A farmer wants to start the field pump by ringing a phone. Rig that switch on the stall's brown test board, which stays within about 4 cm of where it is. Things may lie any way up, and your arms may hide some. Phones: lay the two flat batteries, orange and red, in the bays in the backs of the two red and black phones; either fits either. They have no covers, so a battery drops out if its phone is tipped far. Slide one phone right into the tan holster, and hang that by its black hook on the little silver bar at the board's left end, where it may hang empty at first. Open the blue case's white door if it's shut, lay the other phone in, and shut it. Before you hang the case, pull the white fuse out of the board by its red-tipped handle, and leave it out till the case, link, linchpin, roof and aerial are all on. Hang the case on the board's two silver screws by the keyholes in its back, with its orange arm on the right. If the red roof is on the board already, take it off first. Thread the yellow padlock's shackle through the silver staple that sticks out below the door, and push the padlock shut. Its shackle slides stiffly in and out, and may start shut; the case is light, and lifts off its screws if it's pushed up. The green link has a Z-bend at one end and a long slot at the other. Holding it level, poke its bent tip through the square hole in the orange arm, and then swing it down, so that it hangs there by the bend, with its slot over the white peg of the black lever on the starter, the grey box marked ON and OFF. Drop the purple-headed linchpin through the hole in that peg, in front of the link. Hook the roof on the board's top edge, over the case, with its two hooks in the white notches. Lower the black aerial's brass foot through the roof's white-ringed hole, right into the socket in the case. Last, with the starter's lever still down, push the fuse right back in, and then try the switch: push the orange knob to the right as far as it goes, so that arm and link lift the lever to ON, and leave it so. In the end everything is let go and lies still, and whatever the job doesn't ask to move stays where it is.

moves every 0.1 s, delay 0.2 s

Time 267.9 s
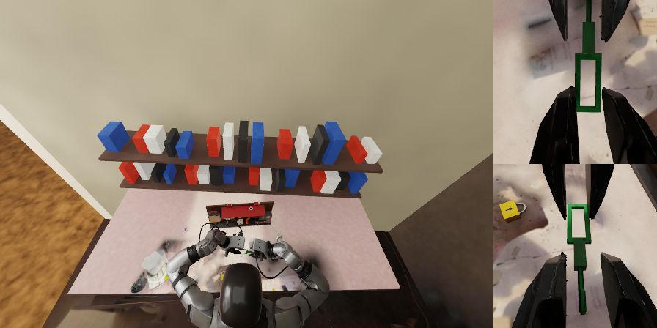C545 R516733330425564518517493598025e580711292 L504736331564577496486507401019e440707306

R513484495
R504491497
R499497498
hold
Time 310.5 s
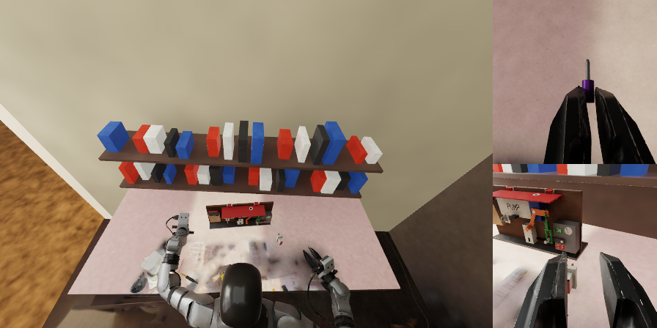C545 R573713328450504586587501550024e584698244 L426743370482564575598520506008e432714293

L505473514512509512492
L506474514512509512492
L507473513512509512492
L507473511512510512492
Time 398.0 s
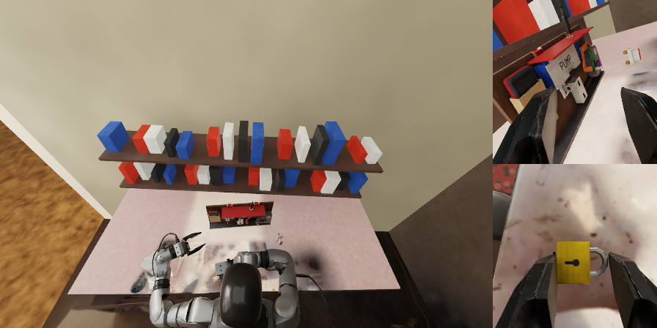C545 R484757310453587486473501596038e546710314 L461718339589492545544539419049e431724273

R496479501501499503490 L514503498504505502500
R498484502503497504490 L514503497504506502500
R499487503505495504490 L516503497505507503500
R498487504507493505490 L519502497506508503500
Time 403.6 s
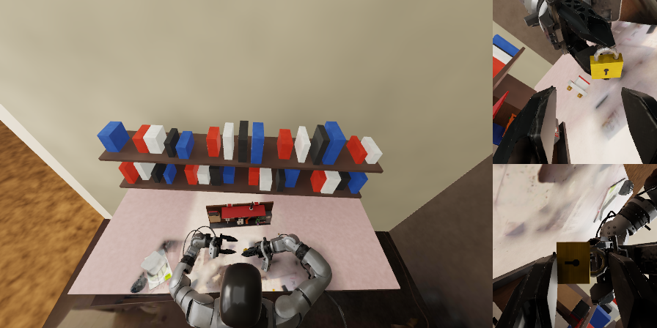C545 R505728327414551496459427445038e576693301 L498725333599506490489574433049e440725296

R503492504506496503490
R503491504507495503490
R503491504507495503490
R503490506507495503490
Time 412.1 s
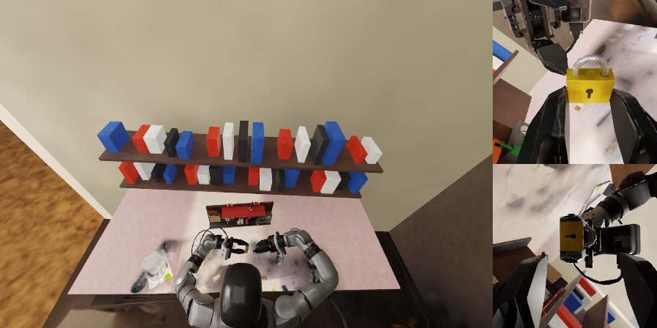C545 R518719329412546493470432433054e579688297 L511726331599507488487573433030e444727298

R501501502
hold
hold
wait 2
R498500499494505502462 L498500502498494496490
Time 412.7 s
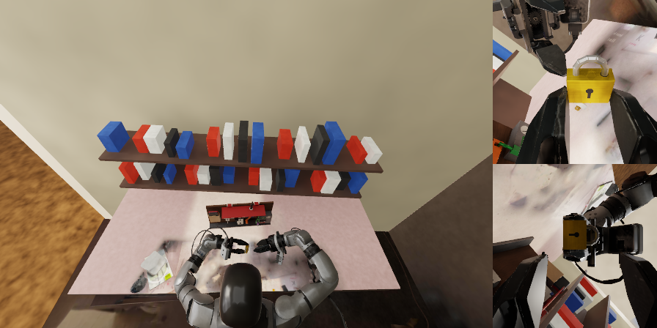C545 R518719330412547493469433432054e579688297 L511726331599507488487573433030e444728298

R496499499489510505462 L496500503496488492490
R494498498484514509476 L494498504495485490490
R495498498483515509495 L493495505496484490490
R493496499483515509500 L493495505497483490490
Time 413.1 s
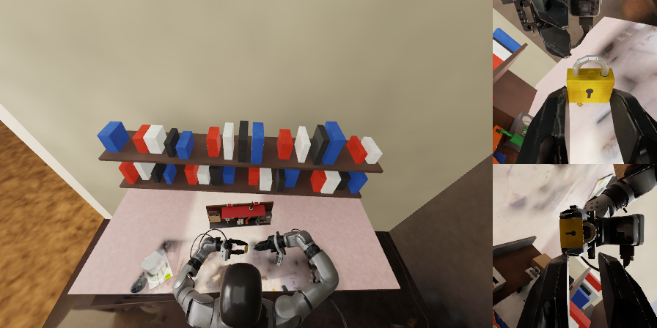C545 R517720330410543497466426442017e580689296 L510727333600499500501569428030e443730293

R493496499483515509500 L492495504497483490490
R492496500483515508500 L491495504497483490490
R492496500482515508500 L491495503497483490490
R491496500482515507500 L491495503497483490490
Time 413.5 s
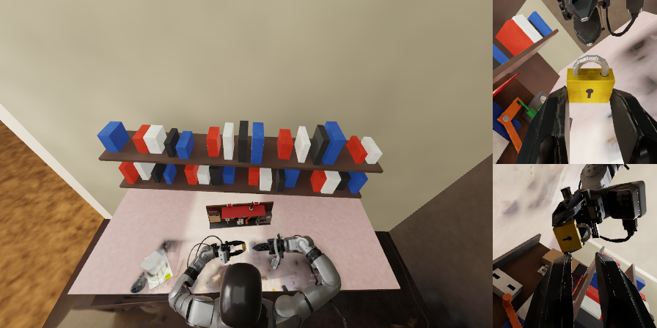C545 R515719330407535505465415461017e582690294 L507727334597488520523563426030e441732286

R491497500481515507500 L491494502497484489490
R491496500480514507500 L491494502497484489490
R491497501479514506500 L491494502497483490490
R490498501479514505500 L491495502497483491490
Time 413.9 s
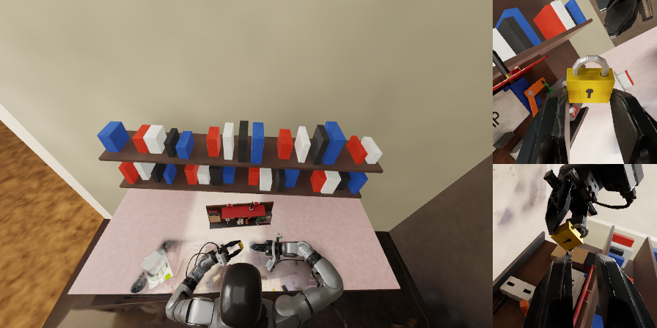C545 R512718330406529516469406488017e583691291 L503726337587477545550552430030e440735277

R490499501478514505500 L491495502497483491490
R490499501478513505500 L492495503497483490490
R490500502478512505500 L492496503497483490490
R490500502478511504500 L493496503497484491490
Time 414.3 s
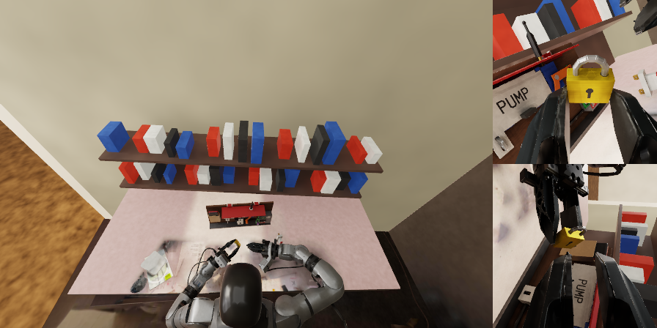C545 R509717331407528523474404511017e583691291 L499725338573471562568542440030e442737270

R489499501478510504500 L493497502498485492490
R492500500484507502500 L497497500499490494490
R493501500485507502500 L498498499499491495490
R494501500485506502500 L498498499498491494490
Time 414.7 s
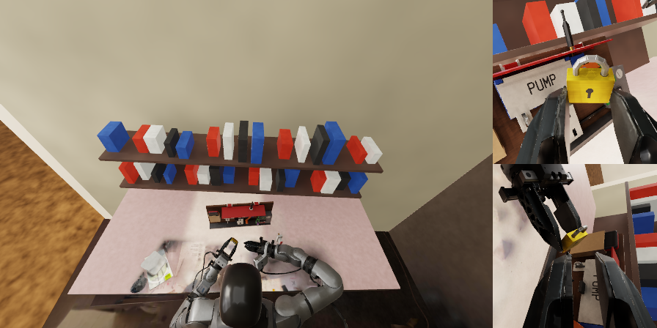C545 R505717332409529529482408535017e583691292 L495725341554467577584531455030e446740265

R493500500484506502500 L499498499498491494490
R494500500485506502500 L501499498498491494490
R494500500486505502500e499505503 L501499498498492495490
R494500500487505502500e499506503 L502499498498493495490
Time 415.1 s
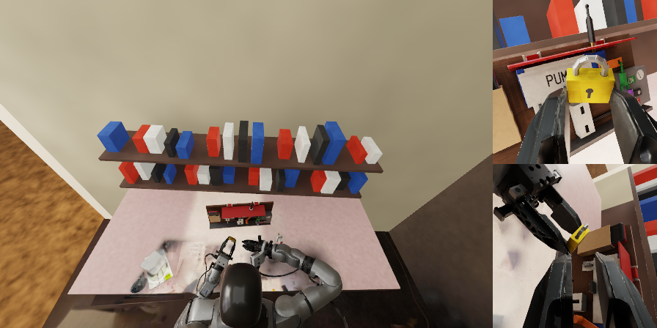C545 R503716333410532531488416552017e582691293 L492724343538466586592522468030e451742263

R495498500489504502500 L502498497499494496490
R496498500490504502500 L503498497499494496490
R495498499489503502500 L503498496499494496490
R495498499489503502500 L503497496499494496490
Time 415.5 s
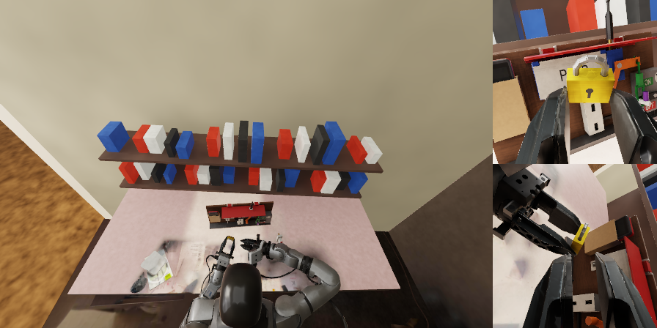C545 R501716334411533532493422562017e581692294 L490724344528466590596517477030e454743261

R495499499489503502500 L503497496499495496490
R496499499491502502500 L504497496500496496490
R496499499491502502500 L505498496499496496490
R496498499490503502500 L505497496499495496490
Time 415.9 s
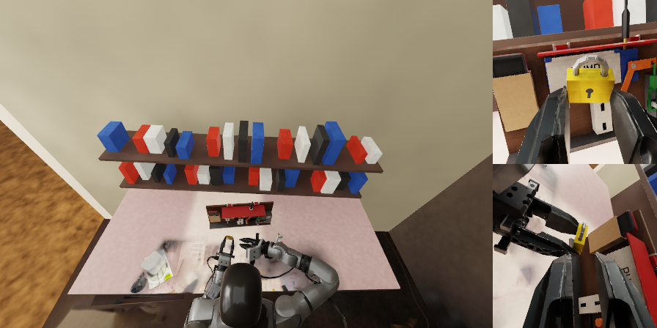C545 R500715334412534532498430571017e581691295 L489724344517467593598512486030e458744260

R496498500489503502500 L504497496499494496490
R496498500489503502500 L504496496500494495490
R497498499491502501500 L505497496500496496490
R499500500495502500500 L507497496e501500500
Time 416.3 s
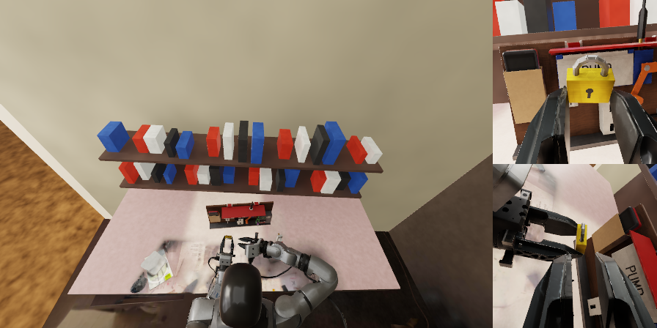C545 R498714334412535531503438578017e580691297 L487724344506468594600507496030e461745260

L508498496e498500500
L509497496501503500490
L508497496501503499490
L508497496501503499490
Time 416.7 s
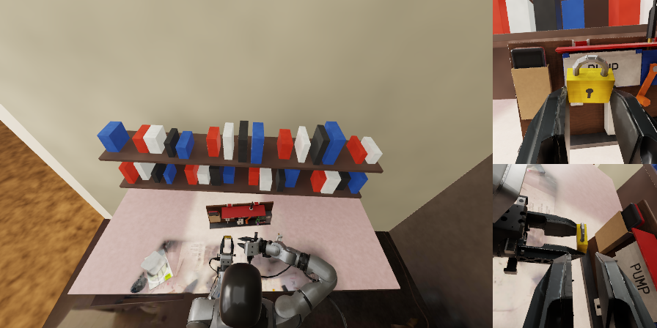C545 R498714335412537531505442581017e579691297 L486724344501468595600506501030e463745260

L507497496
L504497497
L502498498
hold
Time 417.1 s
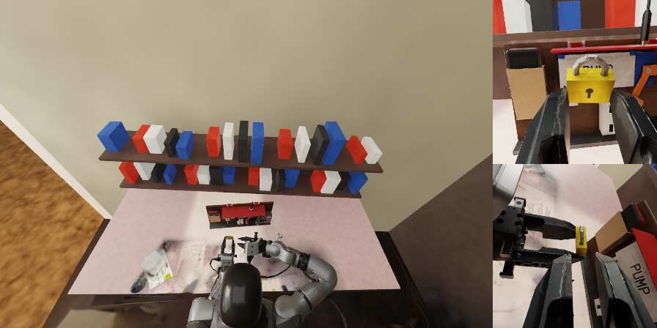C545 R498714335412536531505442582017e579691297 L488723344503468595600504499030e463745260

hold
hold
R490503502
R483505505499500499500
R482507507500501498500
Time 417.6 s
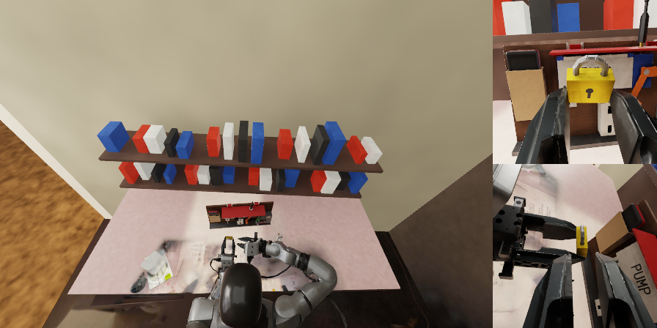C545 R498714335412536531505443582017e579691298 L488723343503468595600504498030e463745260

R488507510500503497500
R492505507500502497500
R494504506
R494504506
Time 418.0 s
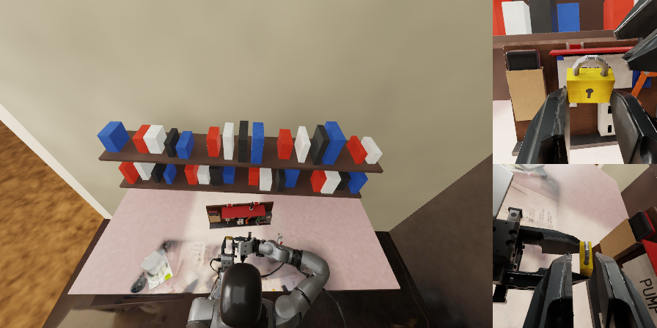C545 R491716335412538529503443582017e574693303 L488723343503468595600505498030e463745260

R494503505
R495502505
R496502505
R496501504
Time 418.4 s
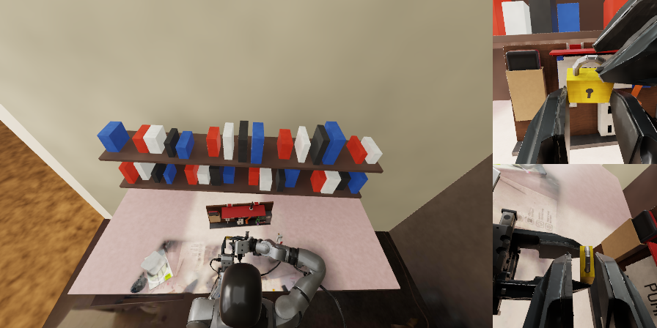C545 R489717337413539529503444583017e572694306 L488723343503468595600504498030e463745260

R496501504
R496501504
R497500504
R499499504
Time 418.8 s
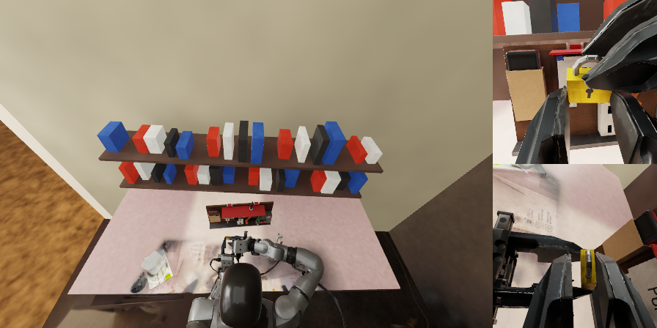C545 R487719337413539529504445584017e571694307 L488723343503468595600504498030e463745260

R500498503
R500499502
R500499502
R500499502
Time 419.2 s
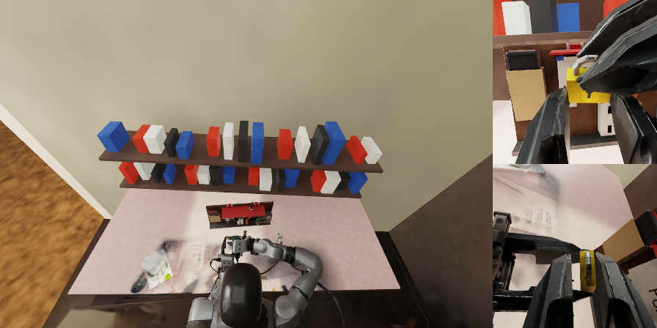C545 R486719338413539530504445584017e570694307 L488723343503468595600504498030e463745260

hold
hold
hold
R500499500500500500483
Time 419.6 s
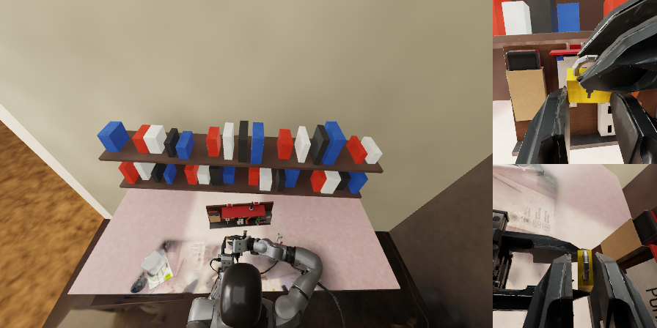C545 R486719338413539530504444583017e570694307 L488723343503468595600504498030e463745260

R500499499500500500483
R500500499500499500495
hold
hold
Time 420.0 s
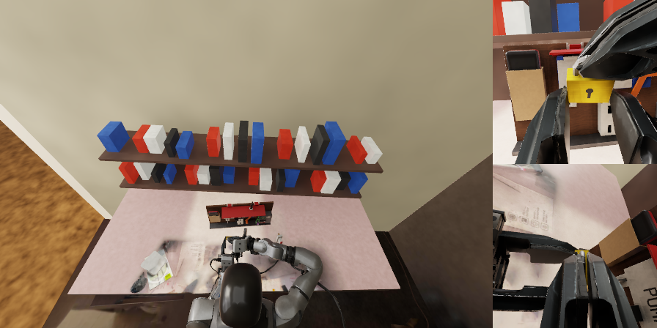C545 R486718339413539531504443582004e570694307 L488723343503468595600505498030e463745260

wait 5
R500498498
R500496497
R500495495
R500493495
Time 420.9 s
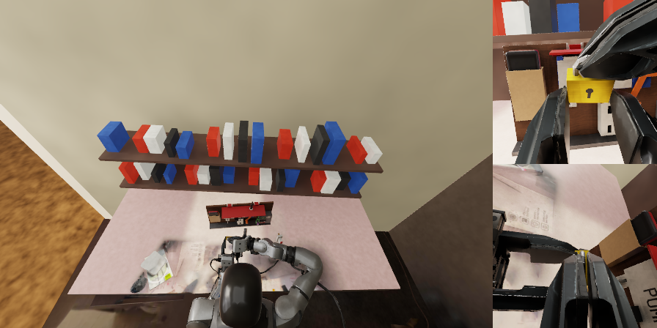C545 R487718338413539531503443582004e570694307 L489723343503467594600504498030e463745260

R500493495
R500493495
R500496496
R499497497
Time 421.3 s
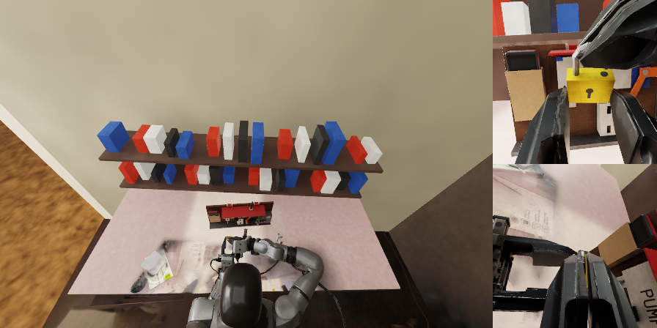C545 R487716337413539530503443582004e571693307 L489723343503467594600504498030e463745260

R499499499
hold
hold
hold
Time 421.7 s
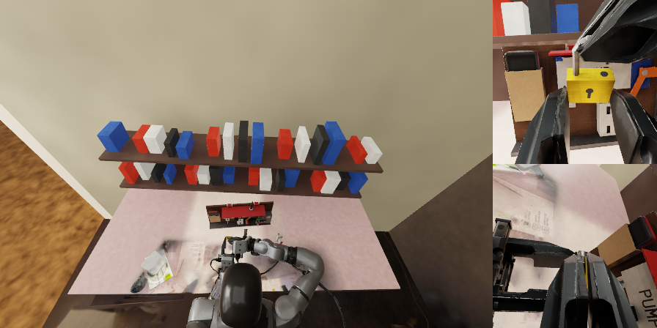C545 R487716337413539531503443582004e571692307 L489723343503467594600504498030e463745260

hold
hold
hold
hold
hold
